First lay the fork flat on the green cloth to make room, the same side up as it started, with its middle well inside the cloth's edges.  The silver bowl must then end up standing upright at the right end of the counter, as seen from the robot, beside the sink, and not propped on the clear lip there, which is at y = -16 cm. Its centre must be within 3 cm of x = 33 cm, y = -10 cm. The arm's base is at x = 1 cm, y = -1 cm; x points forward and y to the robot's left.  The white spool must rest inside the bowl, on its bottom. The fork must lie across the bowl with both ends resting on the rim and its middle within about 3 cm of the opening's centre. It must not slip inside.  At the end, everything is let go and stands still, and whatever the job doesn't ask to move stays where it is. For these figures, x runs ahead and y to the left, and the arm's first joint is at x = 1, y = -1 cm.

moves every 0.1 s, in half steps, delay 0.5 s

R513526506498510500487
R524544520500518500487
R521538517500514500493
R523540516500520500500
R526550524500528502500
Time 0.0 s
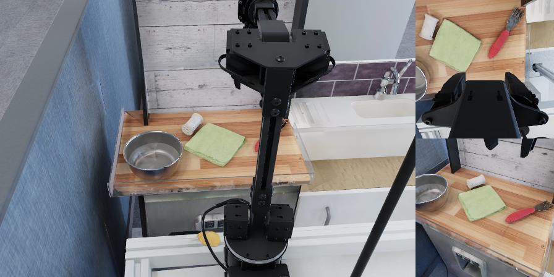C541 R521603407503600509400503504051

R522542521500522502500
R524546520498526500500
R525550526498534502500
R520536523500522502500
R518534519500518502500
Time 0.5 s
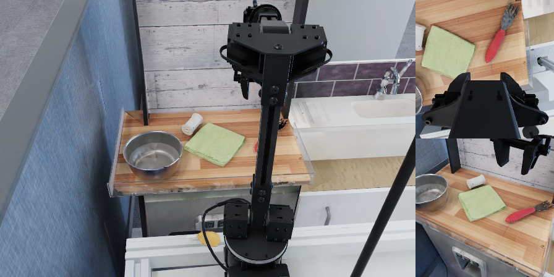C541 R525612409503600506402502518039

R516532524504520501500
R514530524504520501500
R512528520502516502500
R509520517504512501500
R507514515506510499500
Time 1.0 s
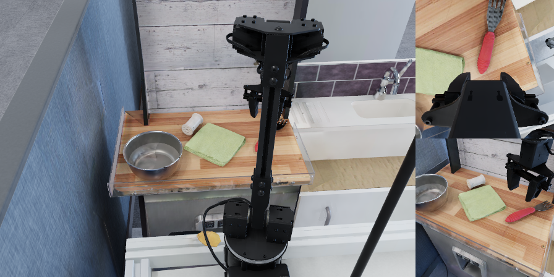C541 R530625411502600497408502539039

R504510513506508499500
R504510511506506499500
R504510511506506499500
R506510511506506499500
R504510511504506499500
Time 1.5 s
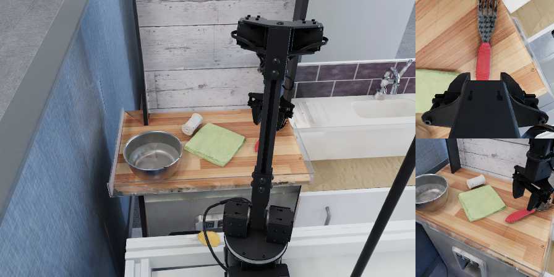C541 R532633413500600496414502550039

R504504510504504499500
R502498512506502499500
R502494512508502499500
R502494512508502499500
R502496512506500499500
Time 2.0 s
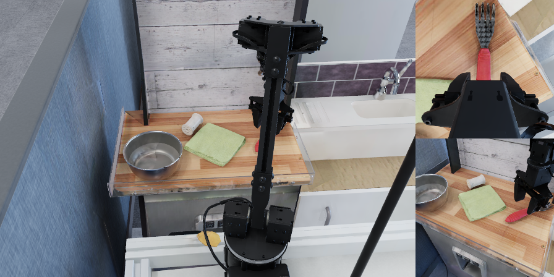C541 R532636414500600496416502554039

R504494510
R501494508
R501496506
R501498504
hold
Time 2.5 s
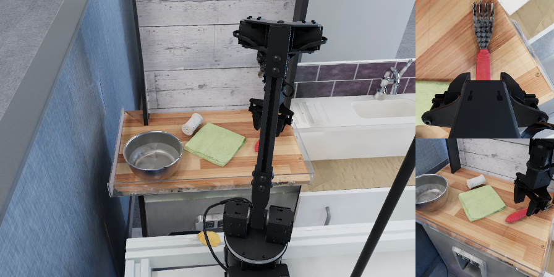C541 R533637414500600496417502555039

R500510502
R498520502
R496522501
R498520498
R498516498
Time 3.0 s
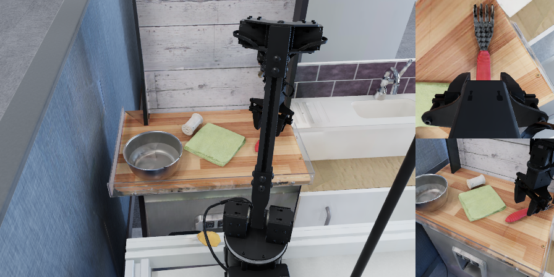C541 R533637414500600497417501555039

R495518497
R495518497
R495518497
R495512497
R498506498
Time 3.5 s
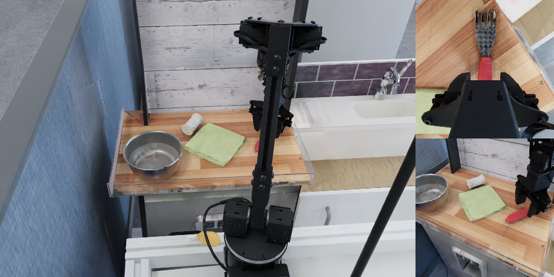C541 R533640416500600500417500556039

hold
R498502498
R496502499
R496502499
hold
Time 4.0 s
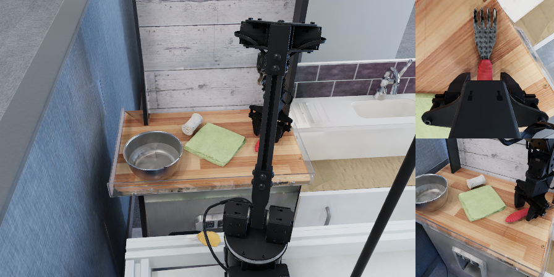C541 R533643415500600499417501556039

hold
hold
R500504498
R498510498
R498508498
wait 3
R498500500500498502493
R498500500500498502493
R500500500500500500486
R502500500500500500486
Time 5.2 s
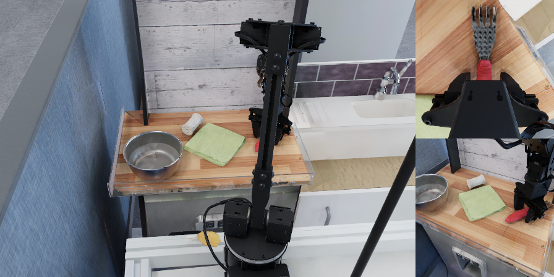C541 R533644415500600499417501556039

R500500500500498500486
R500500500500500500487
R500500500500500500487
R500500500500500500493
R500500500500500500493
R500500500500500500493
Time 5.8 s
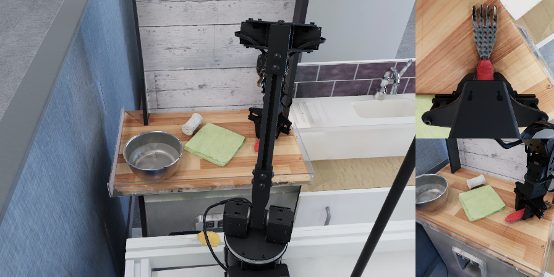C541 R533644415499600499418500557022

R500500500
hold
hold
R494470501
R486444502
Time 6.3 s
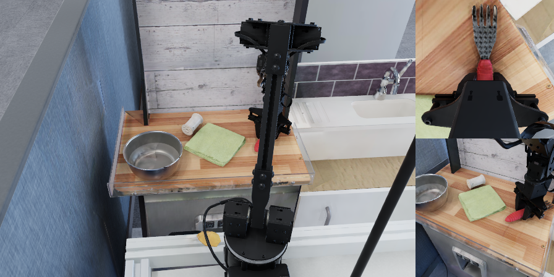C541 R533644415499600499418500557021

R461450495
R439464488
R438478484
R436488483
R433494485
R431494488
R437502487
R447506487
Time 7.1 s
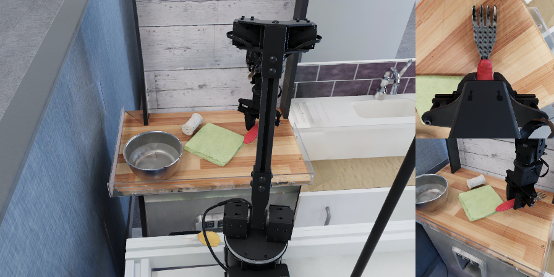C541 R525637414499600499418500557021

R458508489
R466504494
R479502497
R487508498
R491512497
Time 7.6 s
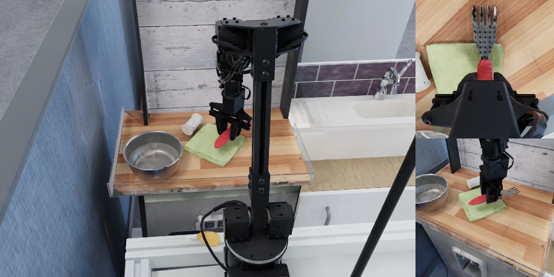C541 R509637410499600497418501557021

R493514497
R494512499
R494512499
R493514497
R496512499
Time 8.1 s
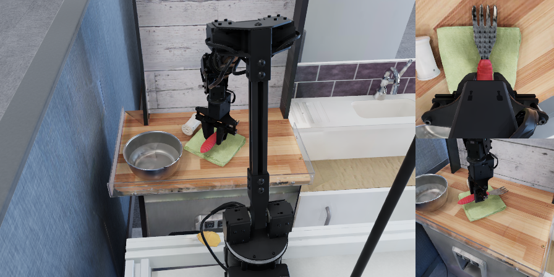C541 R503639408498600498418500557021

R498508498
hold
hold
hold
hold
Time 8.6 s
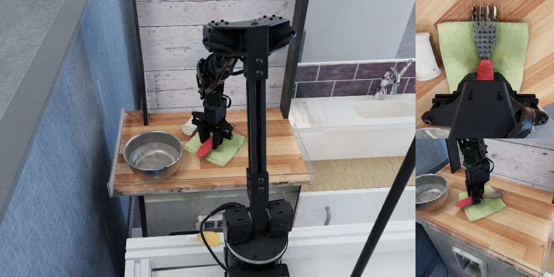C541 R501642408498600498418500557021

hold
hold
R500498500500502500514
R500500500500500500515
R500500500500500500510
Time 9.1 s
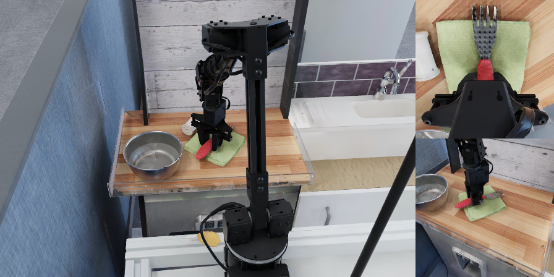C541 R501642407499600498418500557021

hold
hold
hold
hold
hold
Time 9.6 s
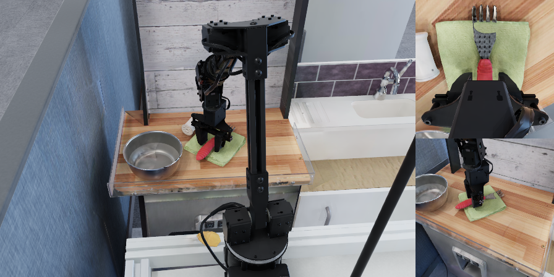C541 R501642407499600498418500557034

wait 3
R496466503
R491432508
R458424503499510496500
R426426505501522494500
R414460495495520493500
R418486494495518493500
R421498491493520493500
R452502492493510495500
R456500493495508495500
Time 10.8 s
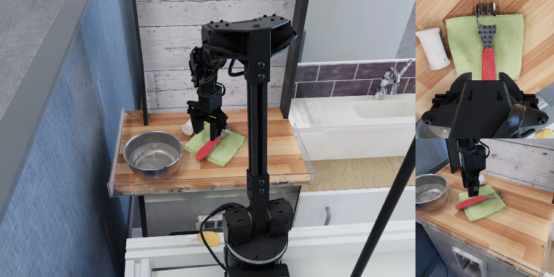C541 R496633407501600495423504563035

R450498494495516495500
R449498497495514497500
R456500493493508497500
R469500495493508497500
R475500496496506499500
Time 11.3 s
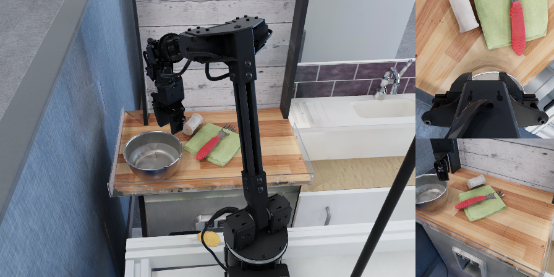C541 R479628406506600492434510574035

R477502496496504499500
R481502495496506499500
R483502495496506499500
R483502497
R481500497498504500500
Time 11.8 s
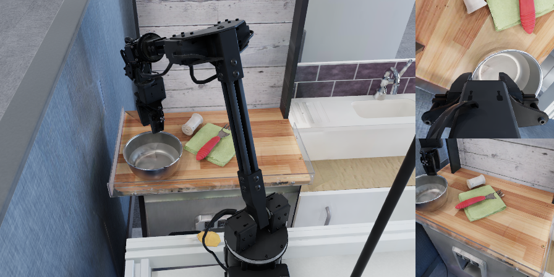C541 R470628406509599489441514580035

R483502495496506501500
R487500494
R493500495
hold
hold
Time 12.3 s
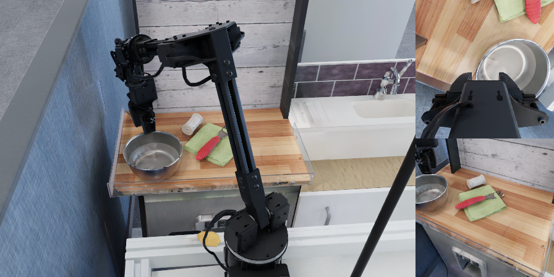C541 R466629406510599488444516581035

R497498496
hold
hold
hold
R500514498
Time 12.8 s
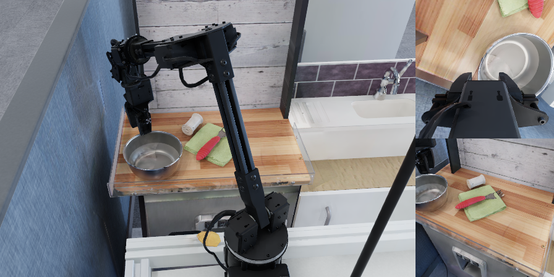C541 R464629406510599487445516582035

R500526498
R502528498
R500526498
R500518498
R500514498
R498514498
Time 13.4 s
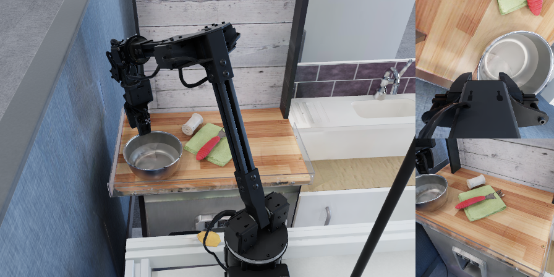C541 R464630406510599486446517582035

R500518500
R500520498
R500516500
R502510500
R500506500
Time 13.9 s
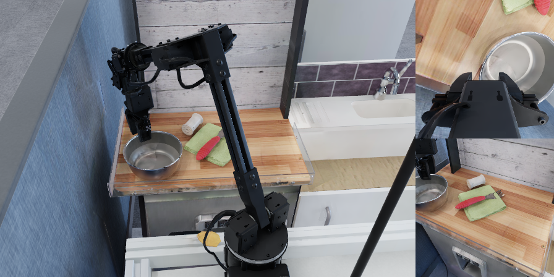C541 R464634405510599486446517582035

hold
hold
R500502500502500502465
R500502500502500502465
R500502500500500500480
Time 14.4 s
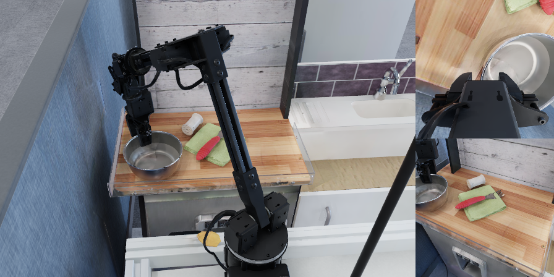C541 R464636405510598486446518582035

hold
hold
hold
hold
hold
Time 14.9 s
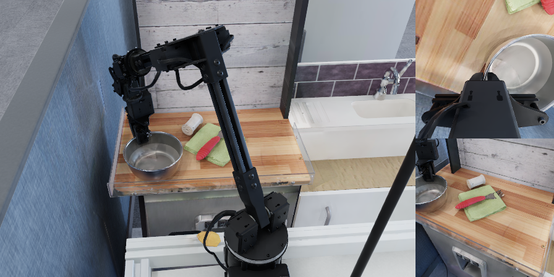C541 R464637405510599486446517582005

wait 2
R498468500
R498436502
R526440510500494500496
R546444522505488503496
R554460519502488500496
R567478523500490500496
R575492524500486498496
R575496526502486498496
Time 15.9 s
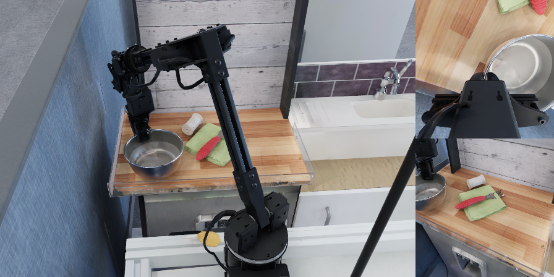C541 R464633405511598484446520582005

R576498528502484498496
R578498527504482499496
R577498523502484500496
R577496525502484500496
R580498527504482497496
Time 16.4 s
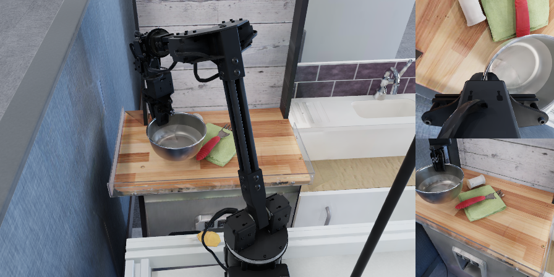C541 R478627410510598484435519574005

R577500525504484497496
R577502523502484498496
R579506525502484498496
R577508525502486498496
R571512522502488498496
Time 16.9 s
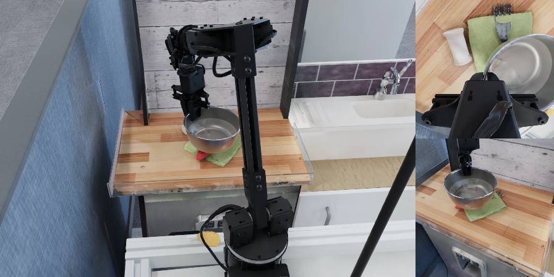C541 R495628415511598487423517561005

R560516518502490498496
R549512516502492498496
R541508513502492498496
R530504511502494498496
R522506508
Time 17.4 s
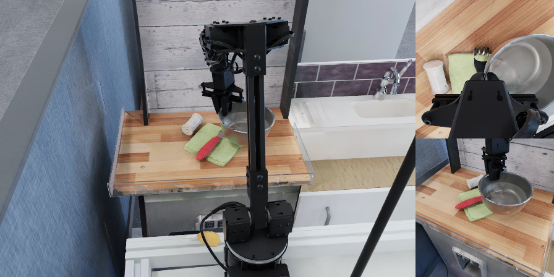C541 R511630420512599489415516550005

R517510507
R515510504
R515510504
R515510504502496498496
R515510504
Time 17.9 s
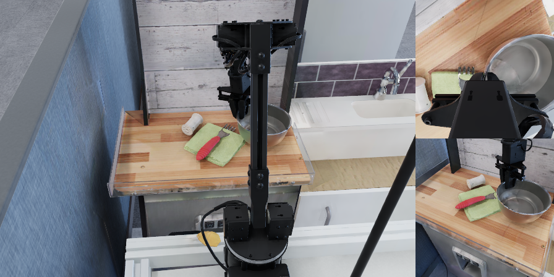C541 R518633422512599489413515546005

R514508502
R512506500
R510502500
R510500498
R508502501
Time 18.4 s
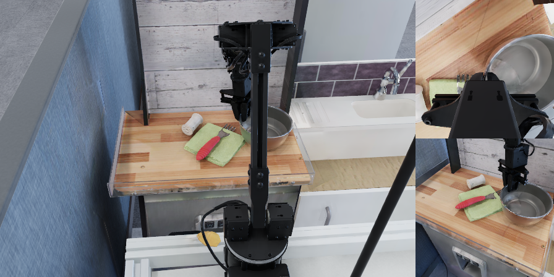C541 R519636424511599492412514546005

R506500499
R504500499
hold
hold
hold
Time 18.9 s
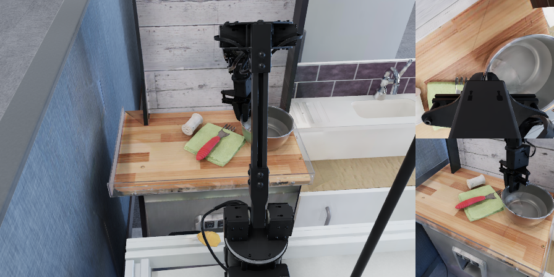C541 R520636424512599492412515545005

hold
R500500500500500500526
R500500500500498500526
R500500500500498500518
hold
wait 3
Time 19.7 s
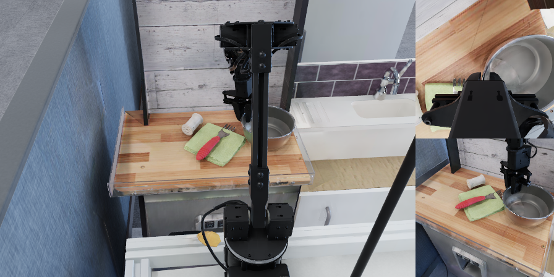C541 R521636424513599492412515545028

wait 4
R486464502500500500514
R472428505500500500514
R450444505501502504508
R425464511510502508500
R413484501506502511500
R439490498503500508500
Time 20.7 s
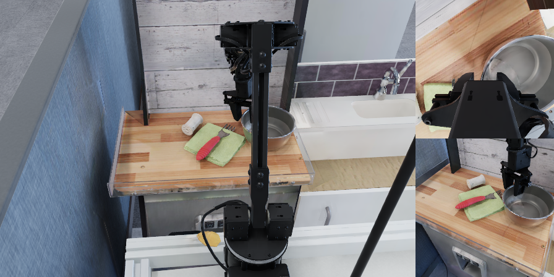C541 R521636423513599491412515545033

R445502501503502508500
R441514502504504510500
R441516502504502510500
R446514503504502510500
R460512501501502508500
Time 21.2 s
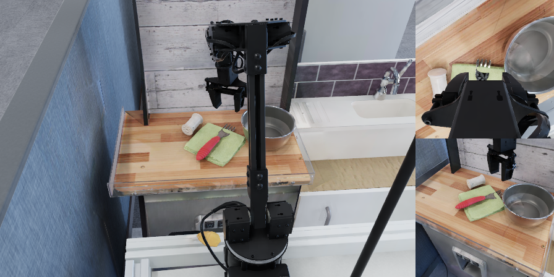C541 R508629424510599494411512544043

R468508501501502506500
R472506501
R474506502501502504500
R476506502
R476506502501502506500
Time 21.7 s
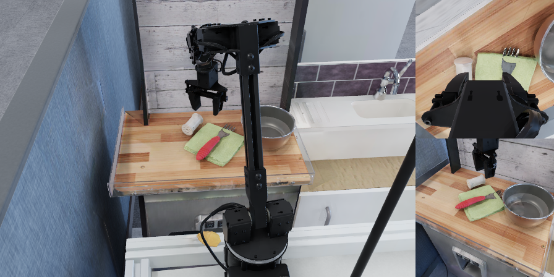C541 R497631424504600496412506547043

R478504502503502506500
R478504502
R482504499
R488500500
R492498499
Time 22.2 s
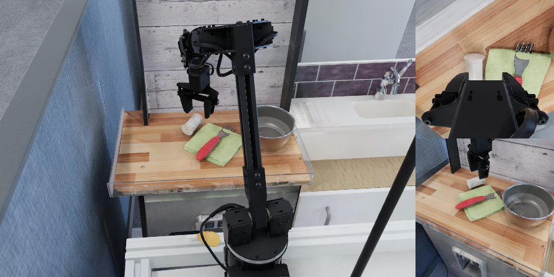C541 R494633424503600497412504547043

R494498501
R494500501
R492498501
R494498501
hold
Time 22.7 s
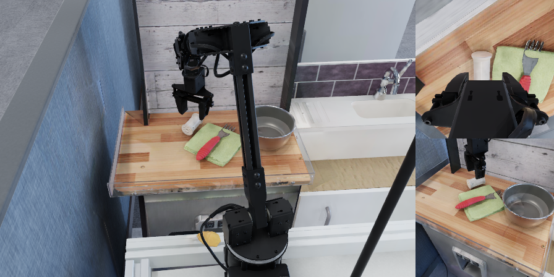C541 R491633424502600498412503547043

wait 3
R501516496
R501530494
R501532496
R503530491
R503518495
R501514496
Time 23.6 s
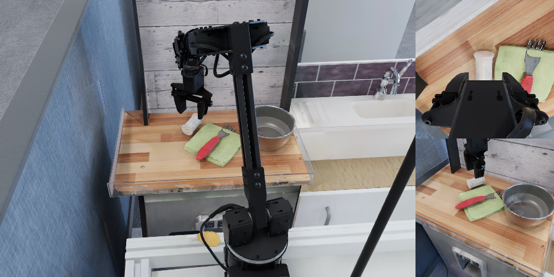C541 R490633425501600499412501548043

R502516498
R502518498
R501518496
R502518498
R501514496
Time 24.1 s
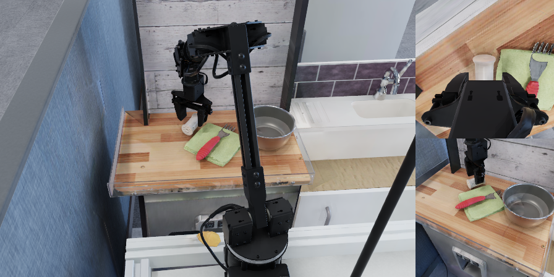C541 R490638425501600499412501548043

R501508496
R502504498
hold
R502504498
hold
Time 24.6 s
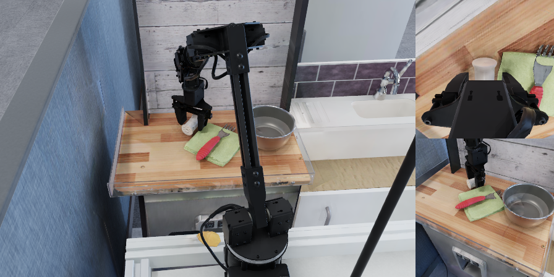C541 R490642425501600499412501548043

hold
hold
hold
hold
R500500500500500500494
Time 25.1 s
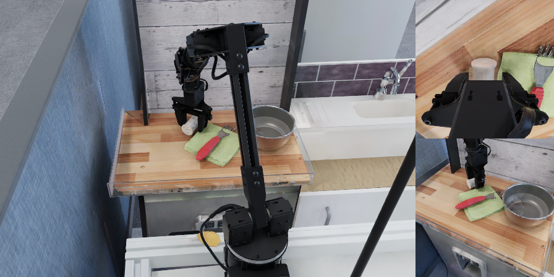C541 R490642425501600499412501548043

R500500500500502500494
R500500500500500500488
R500500500500500500488
R500500500500500500488
R500500500500500500488
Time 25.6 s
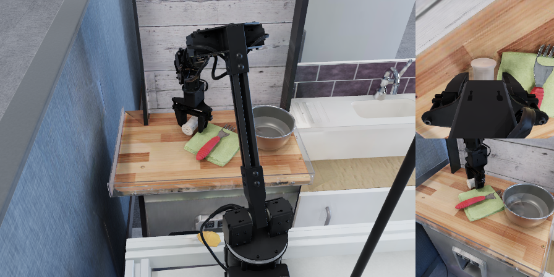C541 R490643424501600499412501548041

R500500500500500500488
R500500500500500500488
R500500500500500500494
R500500500500500500494
R500500500500500500494
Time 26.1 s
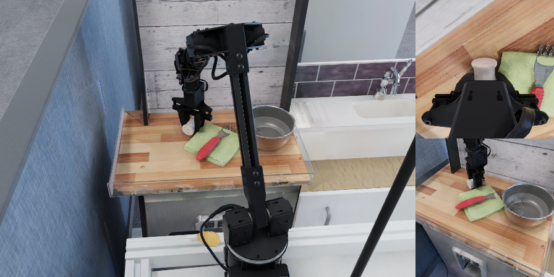C541 R490643424501600499412501548025

R500500500500500500504
hold
hold
hold
hold
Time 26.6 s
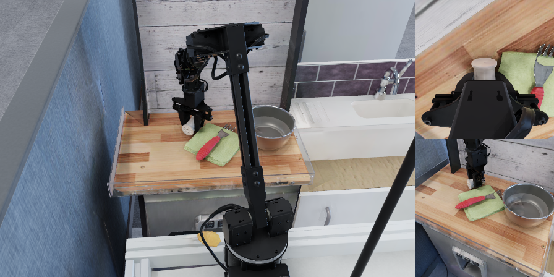C541 R490643424501600499412501548025

R500466502
R499432506
R528420497500502500500
R557412498505504503500
R574440491502506502500
R583470490502512500500
R579486486500510500500
R577490487500508500500
R577492489500510500500
R579494488500510500500
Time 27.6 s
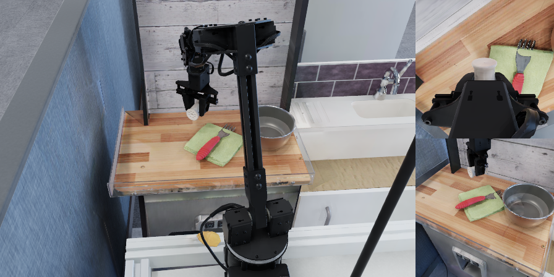C541 R497628424500600499413500550025

R573494489502508502500
R563496491502508502500
R551496491502506500500
R539496493
R528496495502504500500
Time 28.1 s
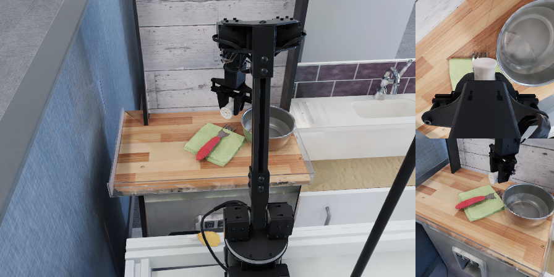C541 R514628420500600496416502554025

R526496498
R522498498
R522500498
R520500497
R518500497
